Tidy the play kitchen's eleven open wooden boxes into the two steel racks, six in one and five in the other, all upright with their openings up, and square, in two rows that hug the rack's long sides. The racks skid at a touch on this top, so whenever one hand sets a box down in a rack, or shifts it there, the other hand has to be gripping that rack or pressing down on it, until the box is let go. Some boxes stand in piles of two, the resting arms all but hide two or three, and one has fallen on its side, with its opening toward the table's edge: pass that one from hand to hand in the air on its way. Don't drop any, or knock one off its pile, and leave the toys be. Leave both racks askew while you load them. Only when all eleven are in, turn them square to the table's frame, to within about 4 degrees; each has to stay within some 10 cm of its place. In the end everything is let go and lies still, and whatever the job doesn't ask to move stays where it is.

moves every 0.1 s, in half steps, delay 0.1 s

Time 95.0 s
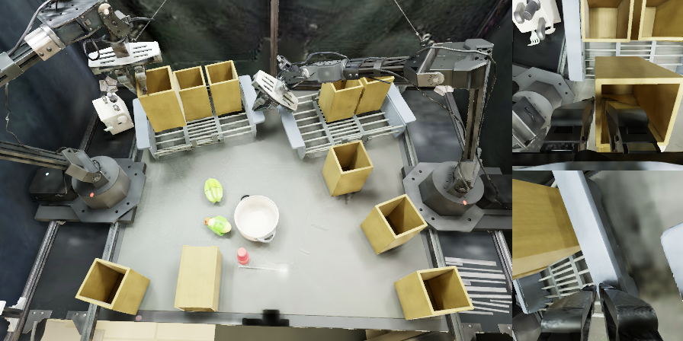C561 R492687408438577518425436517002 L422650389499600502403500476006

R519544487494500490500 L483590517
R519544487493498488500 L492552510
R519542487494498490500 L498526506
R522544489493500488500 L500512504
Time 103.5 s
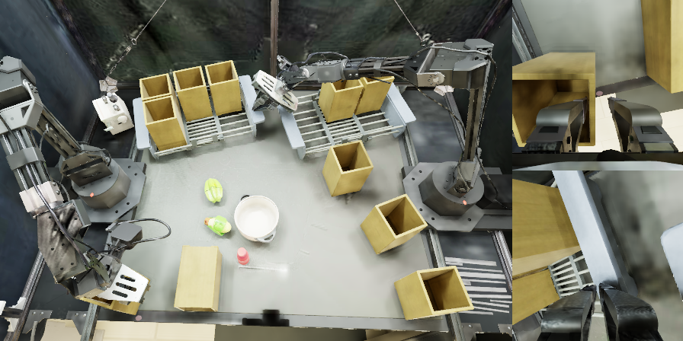C561 R492687408438577518425436517002 L421683277500600500404500529008

R519542487494500490500 L500504504500500500489
R520544489494500490500 L500502502500502500495
R521544487494500490500 L498502502502502500494
R521544487493500488500 L498502504502502500494
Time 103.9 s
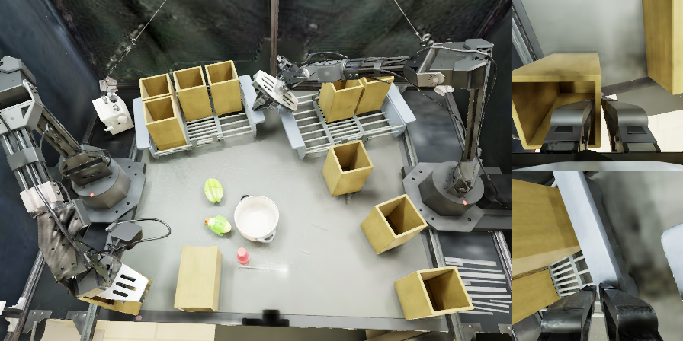C561 R492687408438577518425436517002 L421683277500600500404500529006

R519544487493498488500 L500470510
R522544489493498488500 L501438514
R520544489494498490500 L503390518
R520542489494498490500 L505358516
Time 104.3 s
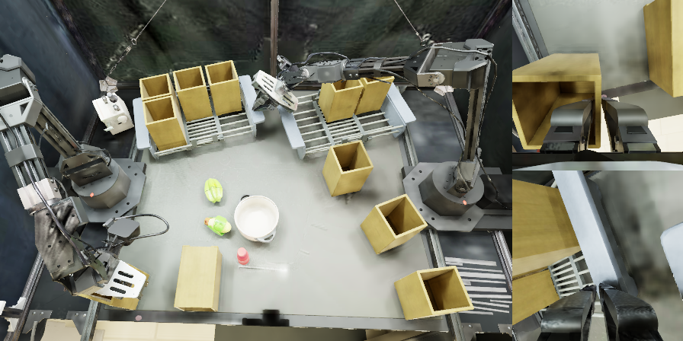C561 R492687408438577518425436517002 L420673280499600503405498530006

R519544485493498488500 L509342522494500498494
R519544487493498488500 L511338528494498496494
R521544487493500488500 L524354553494492496494
R522542489494500490500 L538372578496490496494
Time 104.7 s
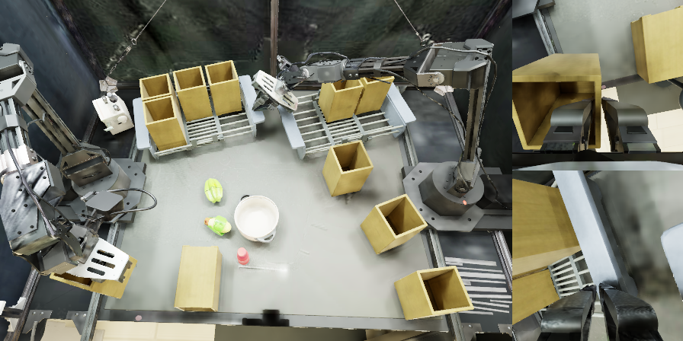C561 R492687408439577518425436517002 L421652285499600502404498529006

R520544489494500490500 L555404608498484498494
R521544487492498490500 L564426621496480498494
R521546487493498488500 L566442629496478498494
R519544487493498488500 L566448633496478496494
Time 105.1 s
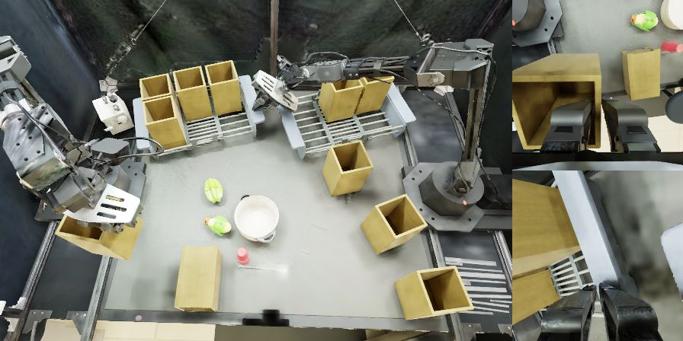C561 R492687408438577518425436517002 L432638308498600502402498519006

R519544487493500488500 L564456633498478496494
R519546485493500488500 L566458631498478496494
R522544489494498490500 L566462633498476496494
R520542489494498490500 L564466635500476496494
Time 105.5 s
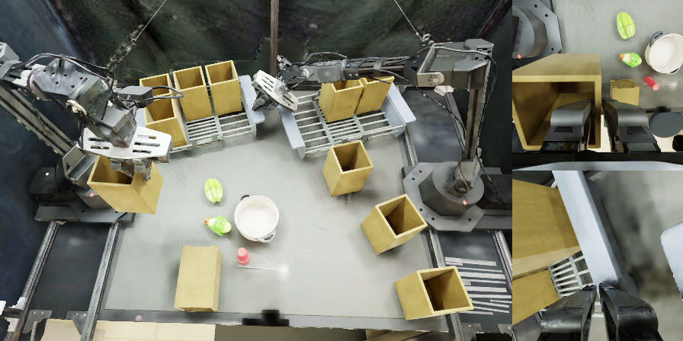C561 R492687408439577518425436517002 L442633329498600501400498508006

R519544487492498490500 L564474637500476496494
R522546489494500490500 L566480637500478498494
R520542489494500490500 L568484637500478498494
R521544487493500488500 L569488639502478498494
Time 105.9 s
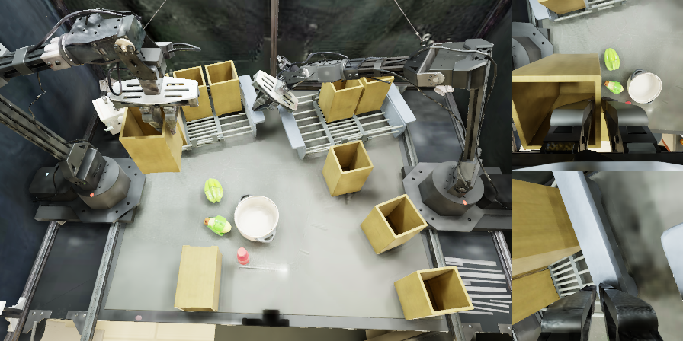C561 R492687408438577518425436517002 L453631353499600501400499495006

R522544489493500488500 L566492637502478498494
R521544487493498488500 L567494639502478496494
R519544487494498490500 L560508637500480498494
R522544489494498490500 L556520638502480496494
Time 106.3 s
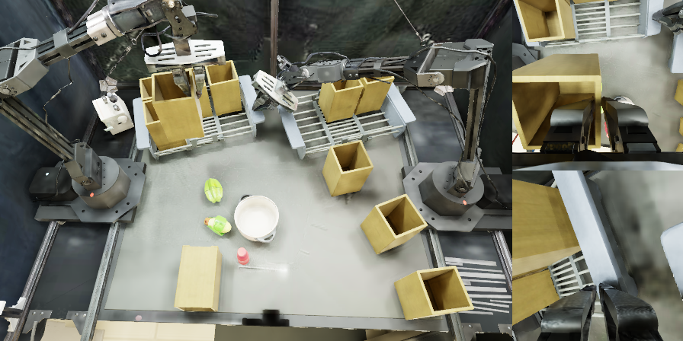C561 R492687408438577518425436517002 L464632377498600500402498483006

R521544487493498488500 L531558617502486496494
R519544487493500488500 L506588596502492496494
R522544489493500488500 L490610577
R519544487494498490500 L481618567
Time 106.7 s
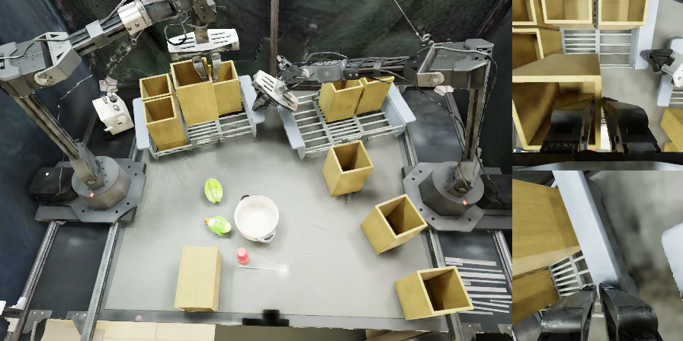C561 R492687408439577518425436517002 L467646394498600500403498477006

R519544487494498490500 L482598551
R519544487491498488500 L484576543
R519542487494500490500 L491538522
R521544487494500490500 L497514512
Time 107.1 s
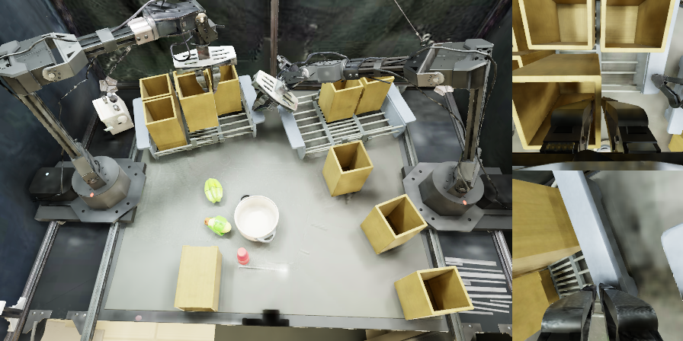C561 R492687408438577518425436517002 L464661402498600500403498476006

R521544487494500490500 L500496506
R519542487494500490500 L500496504
R519544487491498488500 L500494504
R522544489491500488500 L500494504
R521544487494500490500 L500494504
